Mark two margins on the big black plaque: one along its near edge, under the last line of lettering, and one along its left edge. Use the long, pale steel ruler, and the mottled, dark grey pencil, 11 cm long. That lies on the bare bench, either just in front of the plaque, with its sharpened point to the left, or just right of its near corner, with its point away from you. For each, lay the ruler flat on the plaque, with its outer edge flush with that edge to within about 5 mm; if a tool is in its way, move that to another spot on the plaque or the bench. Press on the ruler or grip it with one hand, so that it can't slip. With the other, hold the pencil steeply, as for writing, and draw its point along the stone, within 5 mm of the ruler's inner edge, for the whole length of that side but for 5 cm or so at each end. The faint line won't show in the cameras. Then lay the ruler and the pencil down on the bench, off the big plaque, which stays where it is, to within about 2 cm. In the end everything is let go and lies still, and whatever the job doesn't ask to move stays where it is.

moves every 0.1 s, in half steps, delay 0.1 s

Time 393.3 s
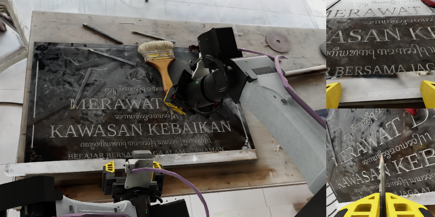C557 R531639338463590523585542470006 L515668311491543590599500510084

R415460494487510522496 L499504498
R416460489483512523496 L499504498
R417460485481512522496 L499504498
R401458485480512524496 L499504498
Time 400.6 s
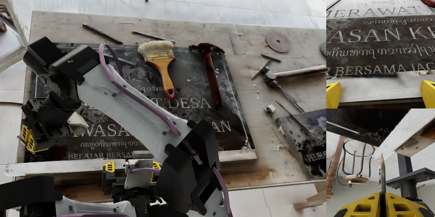C557 R460651309453580463561500421006 L515668311491543590600500510084

R501536498497500490496 L468614459455506518500
R502536499498500492496 L468614459455506518500
R502530499498500492496 L468614459455506518500
R502514501 L468614459455506518500
L468614459455506518500
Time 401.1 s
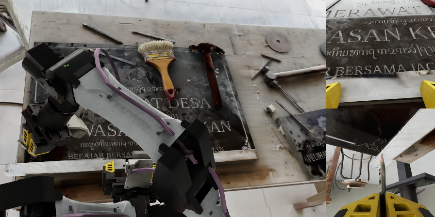C557 R460656309456582462561497421006 L515668311491543590600500510084

R499494502 L468614459455506518500
R498492501 L468614459455506518500
R500494500 L468614459455506518500
L468614459455506518500
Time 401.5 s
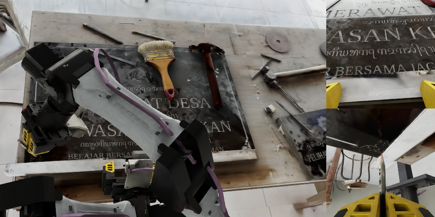C557 R460655309456582463561497421006 L515668311491543590600500510084

L468614459455506518500
L468614459455506518500
L468614459455506518500
L468614459455506518500
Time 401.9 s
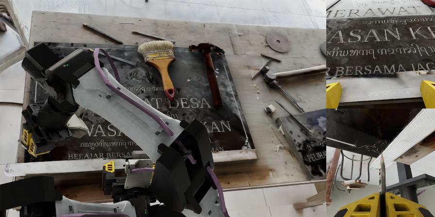C557 R460655309456582463561497421006 L515668311491543590600500510084

R499510498 L468614459455506518500
R501520496 L468614459455506518500
R501524498 L468614459455506518500
R502520499 L468614459455506518500
R506510492499500498496 L468614459455506518500
R513514480497498495496 L468614459455506518500
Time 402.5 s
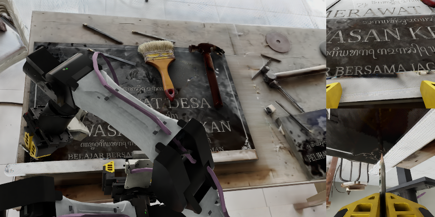C557 R460658309457582462561496421006 L515668311491543590600500510084

R537516484493500488496 L468614459455506518500
R561520488489502482496 L468614459455506518500
R578520491486502477496 L468614459455506518500
R592520496483502474496 L468614459455506518500
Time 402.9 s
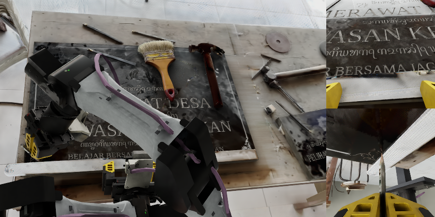C557 R462658308456581461561495421006 L515668311491543590600500510084

R597520499482502472496 L468614459455506518500
R603518499482502472496 L468614459455506518500
R603518499484502471496 L468614459455506518500
R603518499486500473496 L468614459455506518500
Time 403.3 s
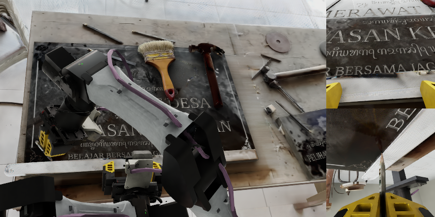C557 R470658310458580456559487420006 L515668311491543590600500510084

R601518498488498472496 L468614459455506518500
R599516498489498474496 L468614459455506518500
R599516498489498476496 L468614459455506518500
R601516500491498475496 L468614459455506518500
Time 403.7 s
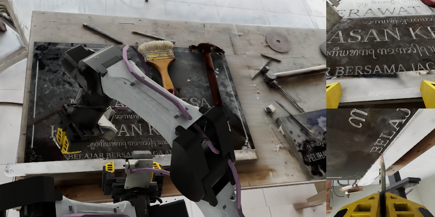C557 R478659312460579453558482421006 L515668311491543590600500510084

R601516500491498475496 L468614459455506518500
R601516500494498477496 L468614459455506518500
R599516500496498478496 L468614459455506518500
R601514500496498478496 L468614459455506518500
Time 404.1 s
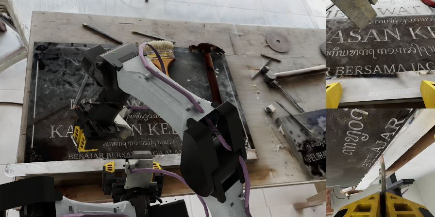C557 R487659313461578451556478420006 L515668311491543590600500510084

R601514500497496480496 L468614459455506518500
R599514498499496482496 L468614459455506518500
R601514498499496482496 L468614459455506518500
R601514498501496481496 L468614459455506518500
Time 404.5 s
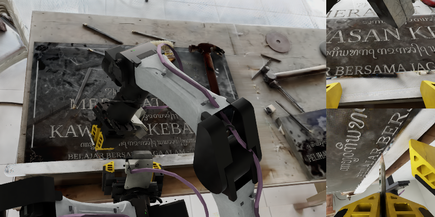C557 R496659315461578450555476420006 L515668311491543590600500510084

R598512496501496481496 L469614461455506518500
R596512497502494483496 L469614461455506518500
R596512497502494483496 L468614459455506518500
R596512497500494484496 L468614459455506518500
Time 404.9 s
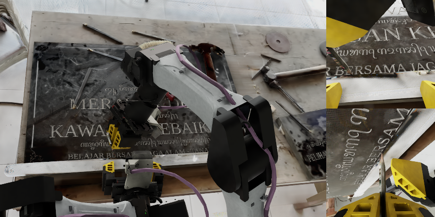C557 R506659316461578451553476419006 L515668311491543590600500510084

R598512496500496484496 L469614461455506518500
R596512497502496485496 L469614461455506518500
R596510495502494485496 L468614459455506518500
R596510495502494485496 L468614459455506518500
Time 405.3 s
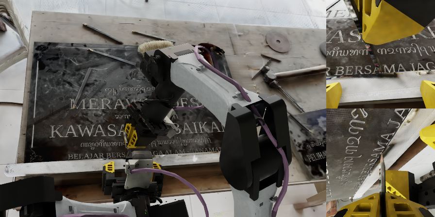C557 R515659318460578452552476418006 L515668311491543590600500510084

R594510495502494485496 L469614461455506518500
R594510495502494485496 L469614461455506518500
R594510495504494484496 L469614461455506518500
R594510494505492486496 L469614461455506518500
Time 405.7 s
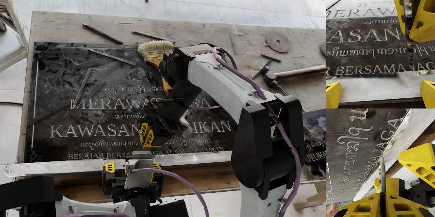C557 R524659319460578452550475417006 L515668311491543590600500510084

R594510494505492486496 L469614461455506518500
R592510496505492486496 L468614459455506518500
R592510494505494486496 L469614461455506518500
R592510494505494486496 L469614461455506518500
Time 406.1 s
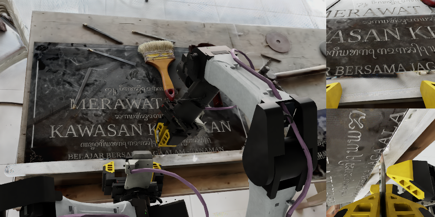C557 R533659320459579454549476416006 L515668311491543590600500510084

R592510494507492488496 L469614461455506518500
R590510495507492488496 L469614461455506518500
R588508495507492488496 L469614461455506518500
R590510495507492488496 L469614461455506518500
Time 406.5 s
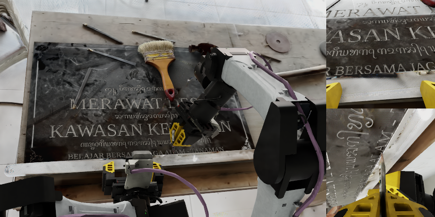C557 R543659322459580456548478415006 L515668311491543590600500510084

R590510495507494488496 L469614461455506518500
R590510495509494487496 L469614461455506518500
R588510495510492489496 L469614461455506518500
R586510496510492489496 L469614461455506518500
